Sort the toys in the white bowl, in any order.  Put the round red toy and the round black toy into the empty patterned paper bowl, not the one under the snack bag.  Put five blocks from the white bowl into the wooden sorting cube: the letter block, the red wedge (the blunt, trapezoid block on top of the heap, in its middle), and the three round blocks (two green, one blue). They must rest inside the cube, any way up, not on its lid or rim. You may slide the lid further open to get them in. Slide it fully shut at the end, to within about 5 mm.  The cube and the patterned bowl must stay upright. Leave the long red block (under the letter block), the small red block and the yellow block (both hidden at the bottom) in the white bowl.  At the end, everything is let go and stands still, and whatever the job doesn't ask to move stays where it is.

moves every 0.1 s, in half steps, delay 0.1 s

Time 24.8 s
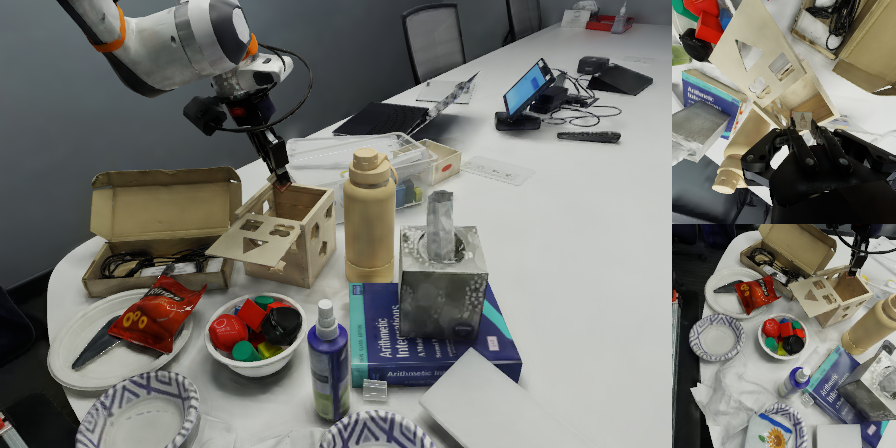C532 R472594441525597505452508588029e434476335

R498496495
R499498493
R499498493
R497500492
R499502493
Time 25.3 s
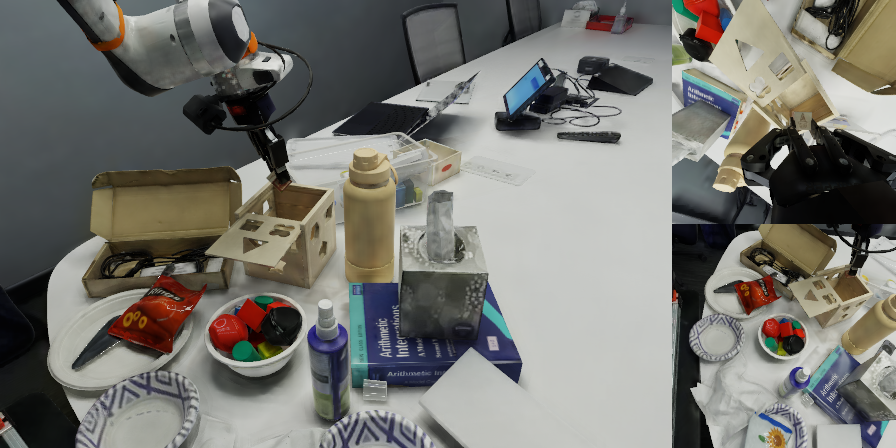C532 R472594441525597505452508588029e434475335

R498502495
hold
hold
hold
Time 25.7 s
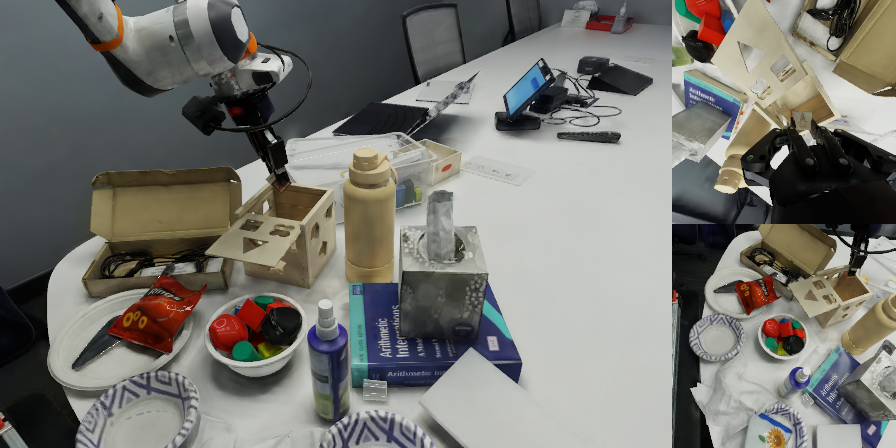C532 R472594440525597504452508588029e434475335

hold
R504514500
R510528498
R516554499
R522574504500502500490
R527594513
R530604517
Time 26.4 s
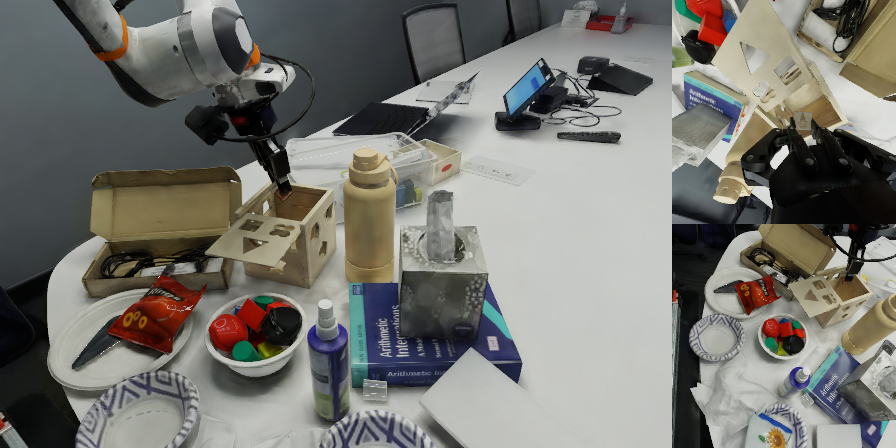C532 R474601438524597503452509587029e435477337

R523582520
R522574522503504499490
R522564524505506498490
R523558527505504498490
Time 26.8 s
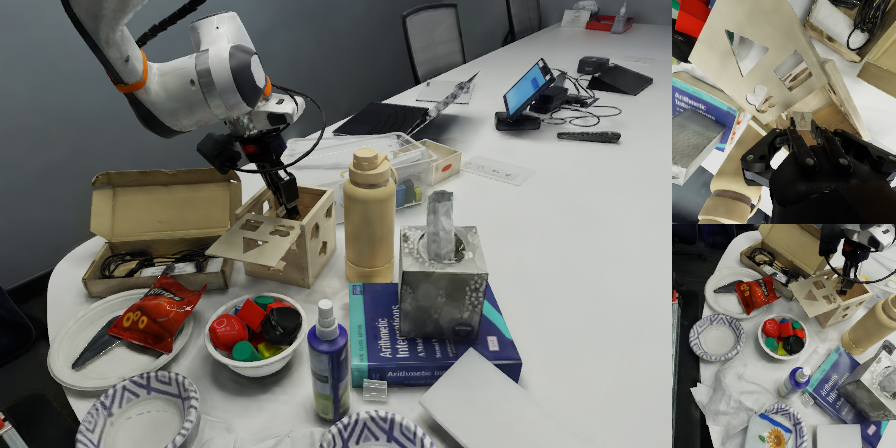C532 R476612437524597502452510587029e437481342

R522554528504504497490
R522550528504504497490
R519544529504504497490
R520538528504504497490
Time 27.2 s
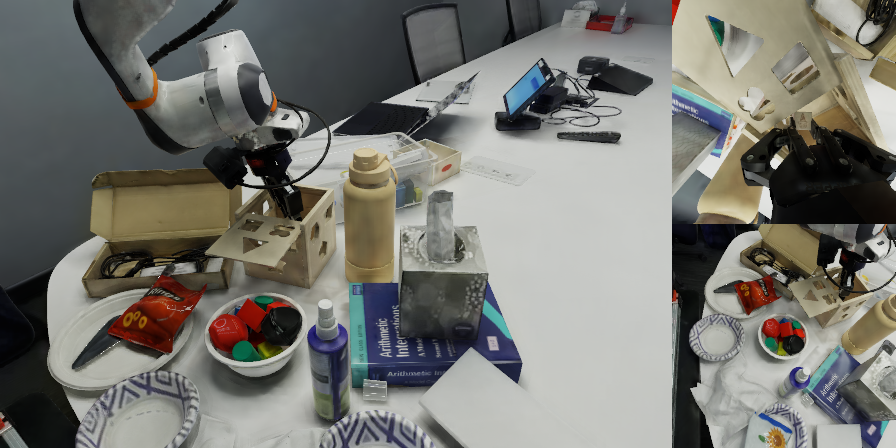C532 R477617438524597502452510587029e438484344

R518532527504504497490
R517530524504504497490
R515530523505504498490
R514532520505504498490
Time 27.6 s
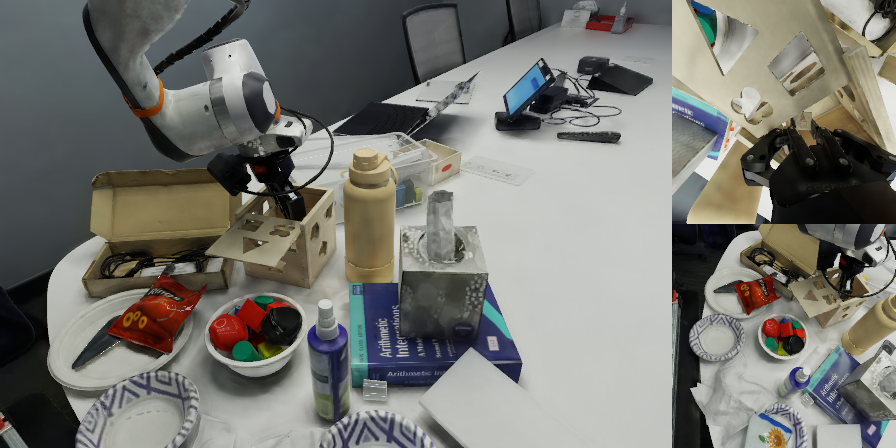C532 R478620438524597502452510587029e439485346

R514528520504504497490
R513524520504504497490
R511520519504504497490
R511518519504504497490
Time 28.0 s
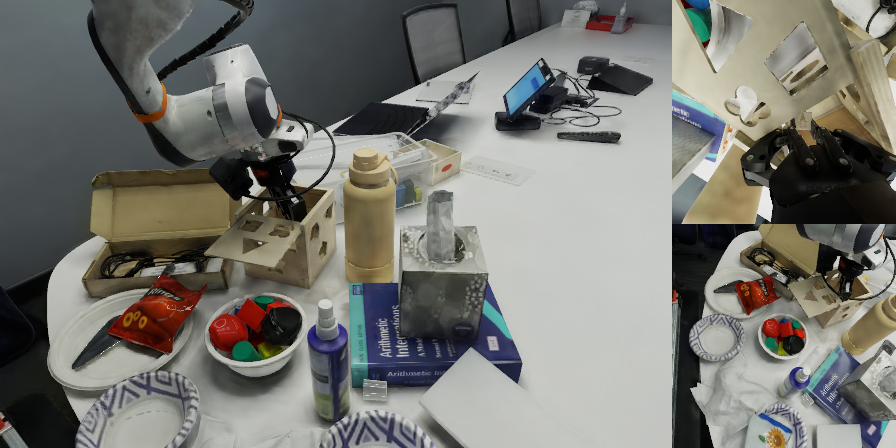C532 R478622438524597503452509587029e439486347

R511516519
R511516519504504497514
R509514518504504497509
R506510514501502498509
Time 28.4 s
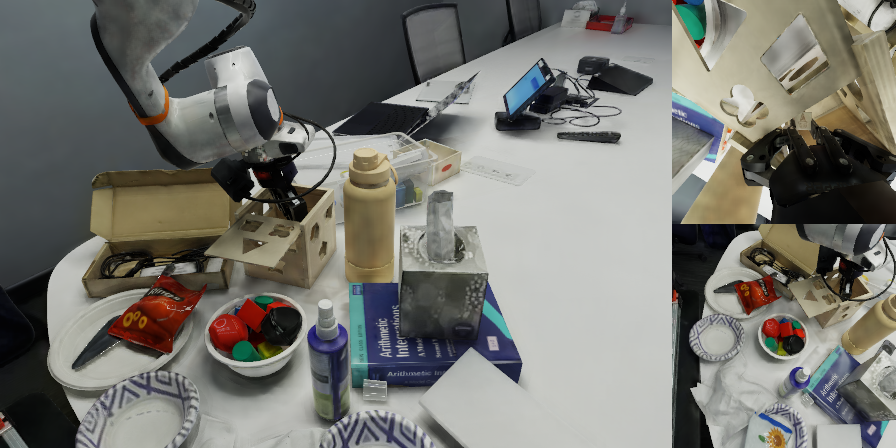C532 R479623439524597504453508588036e440487348

R502506510
R499500506
R497496501
R497496496
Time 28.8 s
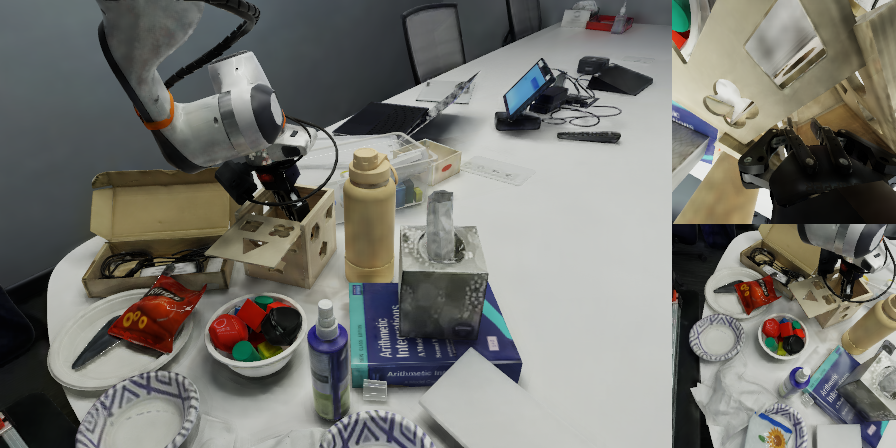C532 R480624441525597504454508588038e440489349

R498496495
R499496493
R499496493
R499496493
R496496494
R496496494
R496496494
R496496494
R496496494
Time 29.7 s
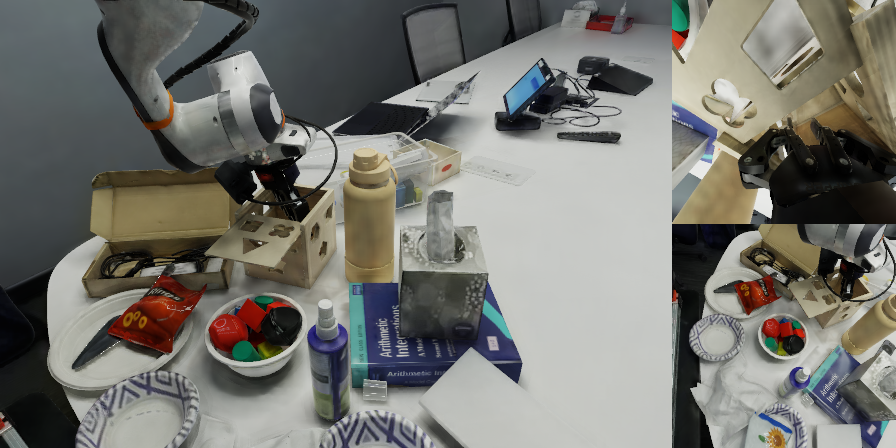C532 R480624441525597504454509588038e440489350

R498496495
R497498496
R497498496
R497500496
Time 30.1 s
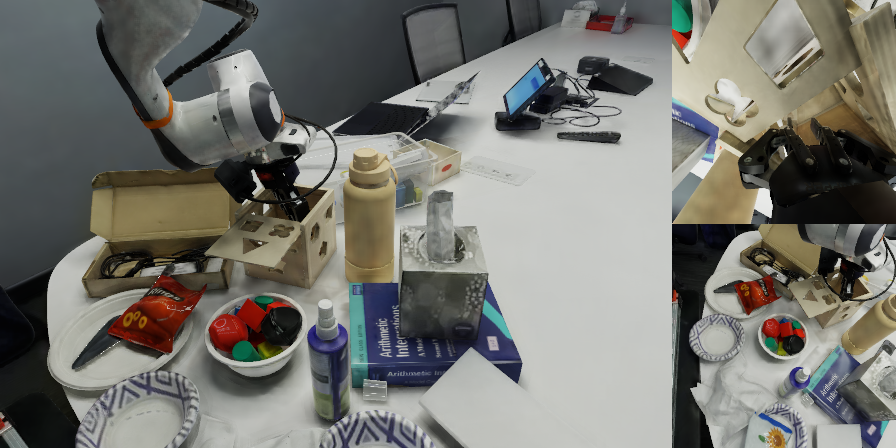C532 R480624441525597503454509588038e439488349

R497502496
hold
hold
hold
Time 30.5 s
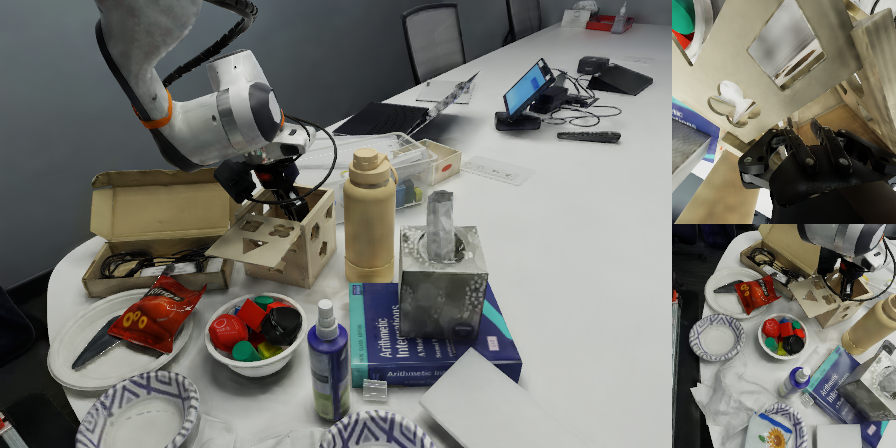C532 R480624440525597503454509588038e439488349

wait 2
R493476501
R487450500
R478416496
R470388488
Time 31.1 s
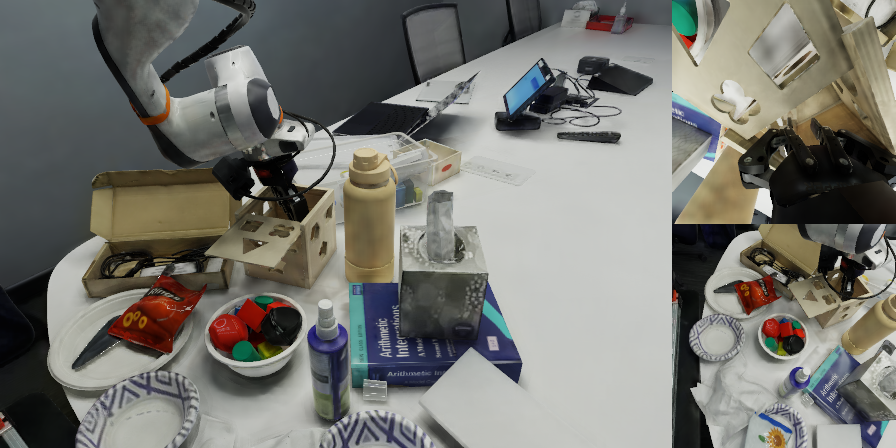C532 R479620441525597504454508588038e438485346

R467378468498488504540
R467378448496474507540
R475404429496462509539
R485426417494454513530
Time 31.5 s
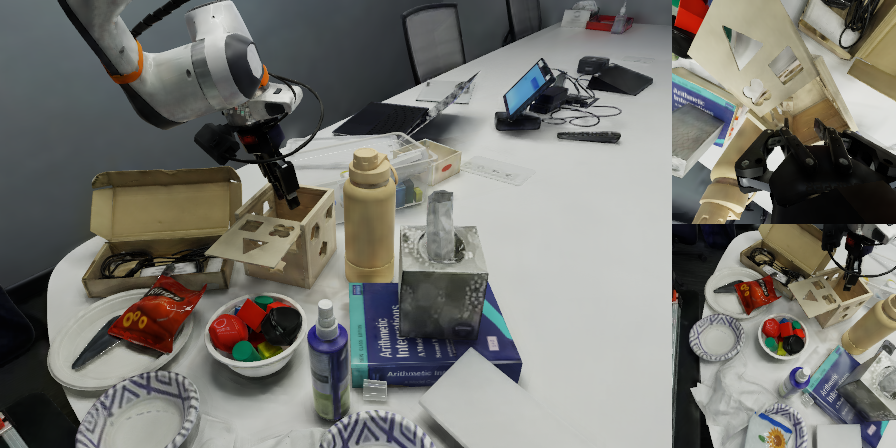C532 R473602438523597505446508584058e436477336

R495454411494448513522
R500470409493446514513
R504484415494446513505
R502492423495444511500
